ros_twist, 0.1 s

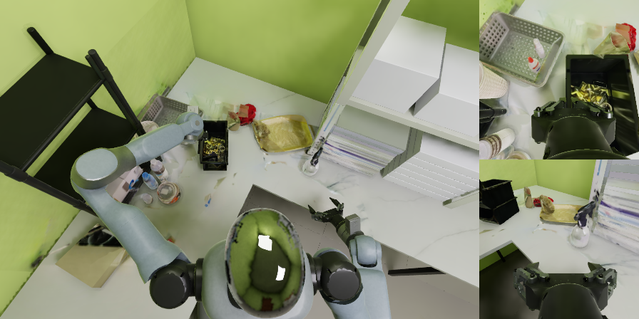R 293 -326 113, 77 23 -60, 28 -96 -2, 103. L 602 192 156, 33 -1 -94, -4 -100 -1, 10. Camera -11 46 1205, 43 -3 -90, -5 -100 1

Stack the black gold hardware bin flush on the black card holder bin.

right_twist: {linear: {x: 0.000, y: 0.000, z: 0.000}, angular: {x: 0.00, y: 0.00, z: 0.00}}
right_gripper: {position: 0.103}
left_twist: {linear: {x: 0.000, y: 0.000, z: 0.000}, angular: {x: 0.00, y: 0.00, z: 0.00}}
left_gripper: {position: 0.000}
